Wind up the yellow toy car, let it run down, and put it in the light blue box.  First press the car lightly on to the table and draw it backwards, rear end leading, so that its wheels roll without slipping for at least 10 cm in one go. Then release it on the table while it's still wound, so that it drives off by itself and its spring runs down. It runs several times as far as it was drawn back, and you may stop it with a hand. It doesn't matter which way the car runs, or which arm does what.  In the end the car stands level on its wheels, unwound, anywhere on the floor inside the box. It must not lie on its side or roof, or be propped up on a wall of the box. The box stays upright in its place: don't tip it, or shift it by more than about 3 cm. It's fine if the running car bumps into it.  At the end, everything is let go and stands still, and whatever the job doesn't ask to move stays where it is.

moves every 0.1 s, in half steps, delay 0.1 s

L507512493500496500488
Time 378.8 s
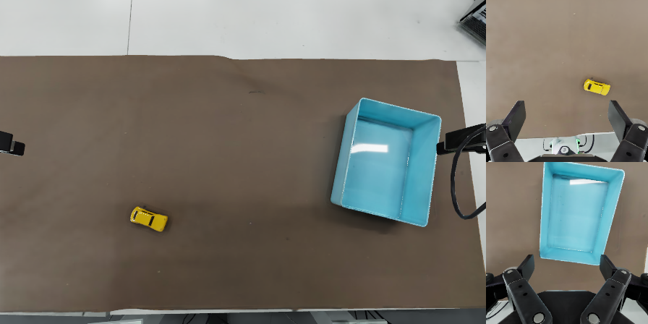C582 R600607271498600499599502490087e603551152 L398604269506600498600494499088e400552151

L514524486500492500489
L530552469500478502489
L546574455502466502500
L565600432503448504500
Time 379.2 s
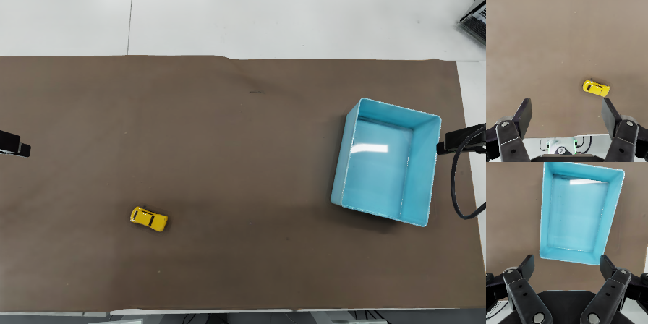C582 R600607271498600499599502490087e603551152 L400610268506600497600494506076e400551149

L576614412503434504500
L581622402503420506500
L582626395505414505500
L578626396505408505500
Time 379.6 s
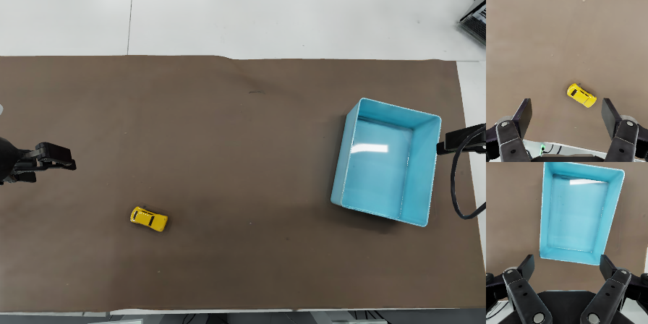C582 R600607271498600499599502490087e603551152 L410625260504600498593497536076e402550142

L576624396505408503500
L573622403503410504500
L572620407502414502500
L563610418502424502500
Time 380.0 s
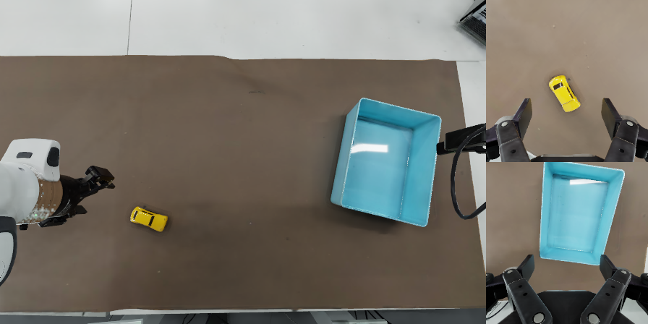C582 R600607271498600499599502490087e603551152 L421645248501600499568500574076e405549133

L556604427504434501500
L546590439504448499500
L539580448504458499500
L531566459504472497500
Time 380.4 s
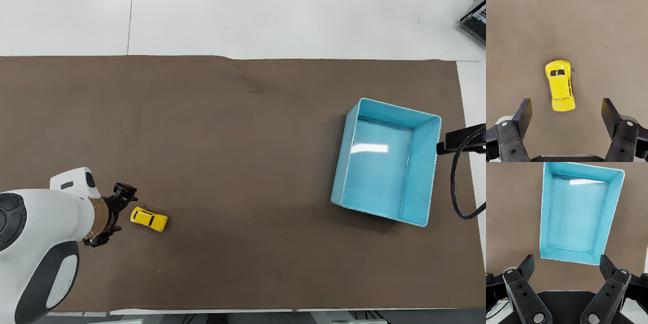C582 R600607271498600499599502490087e603551152 L429662239499600499541501591076e407550132

L524556470504480497500
L520544481504488497500
L516536488502492498500
L515522494
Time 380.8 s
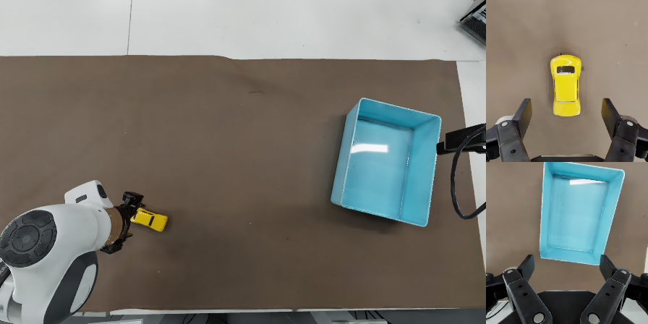C582 R600607271498600499599502490087e603551152 L431670235499600500533500594076e408550132

L516512496
L514506498
L514502498
L514500498
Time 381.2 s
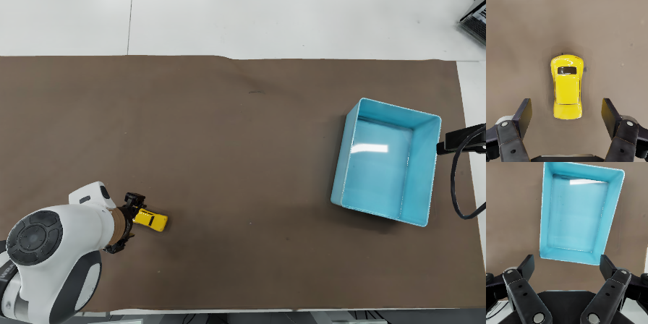C582 R600607271498600499599502490087e603551152 L431673234499600500533501594076e408550133

L514500498
L514500498
L514500496
L512502496
L508502497
